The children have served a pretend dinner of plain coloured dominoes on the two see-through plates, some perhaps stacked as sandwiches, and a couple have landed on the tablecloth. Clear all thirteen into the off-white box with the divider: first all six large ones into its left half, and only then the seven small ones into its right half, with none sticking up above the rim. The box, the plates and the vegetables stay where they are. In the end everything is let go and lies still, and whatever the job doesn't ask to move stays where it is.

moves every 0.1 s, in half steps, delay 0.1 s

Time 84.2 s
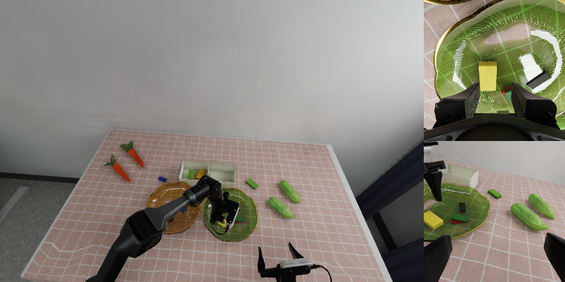C547 R562695305497530595598482509100 L522715337527596488546498589044

L505514482492506504500
L504510483493506503500
L503510485493504503500
L503510485493504503500
L503510485493504503500
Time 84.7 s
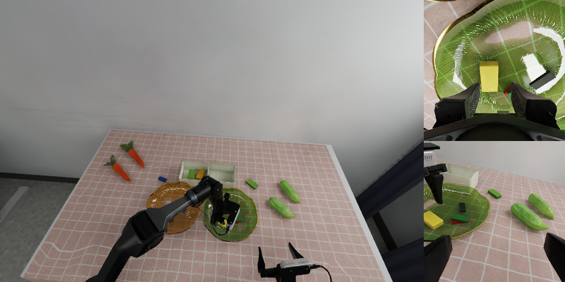C547 R562695305497530595598482509100 L522715337526596487547499588044

L502508487
L501504491
hold
hold
hold
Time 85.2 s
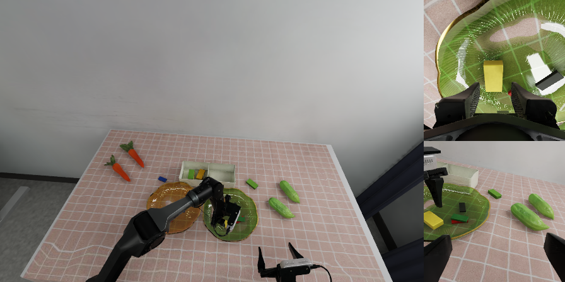C547 R562695305497530595598482509100 L522716335525595484548502587044

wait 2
L501512498
L501520498
L501520498
L501524498
L502524501
L502524501
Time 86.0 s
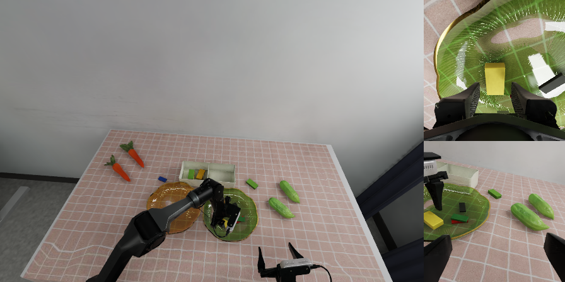C547 R562695305497530595598482509100 L522719334525595483549503587044

L502524501
L501524503
L501524503
L500518500
L500510500
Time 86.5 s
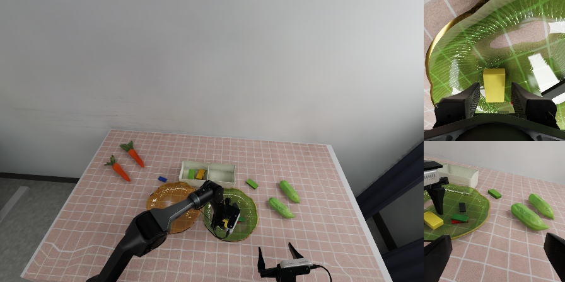C547 R562695305497530595598482509100 L523723334525595483549503587044

L500506500
L499504502
L499504502
L499506502
L501504503503498499477
L502502501501500498477
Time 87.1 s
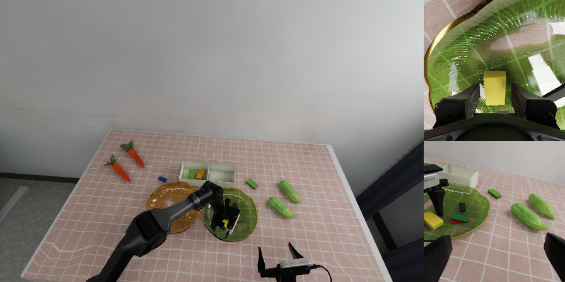C547 R562695305497530595598482509100 L522724334525596484549503587033

L502498501501500498488
L500498500501500498494
L500498500501500498494
L500498500500500500493
hold
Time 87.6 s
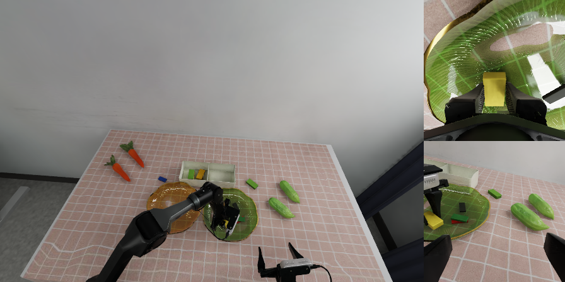C547 R562695305497530595598482509100 L523724334525595484549502587028

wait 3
L501480503501498498489
L499464502502496497490
L497442505504484498490
L493424510503472499490
L482424526502462501490
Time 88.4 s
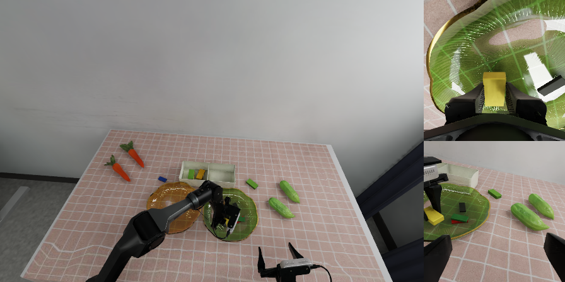C547 R562695305497530595598482509100 L523716335528595488541499591028

L475432541503456502490
L467446555504452501490
L461456568504450501490
L460466572502448501490
L462472573502448501490
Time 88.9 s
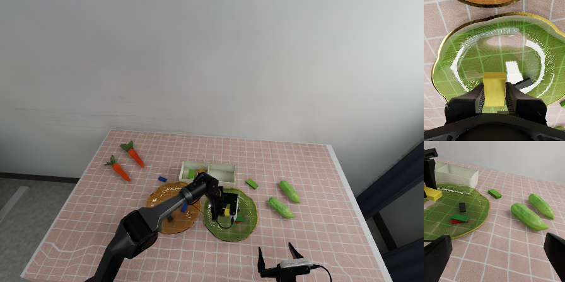C547 R562695305497530595598482509100 L518708344529596497513499599028

L463478572502448501490
L463484569502450501490
L461488568500450500490
L463492569500450500490
L463496569500450500490
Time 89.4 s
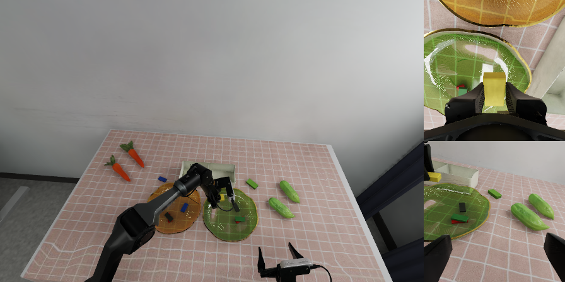C547 R562695305497530595598482509100 L512704358529595508479498598028

L463496569501448498490
L463496569499448497490
L463494572501448496490
L463494572502450494490
L461494571502450494490
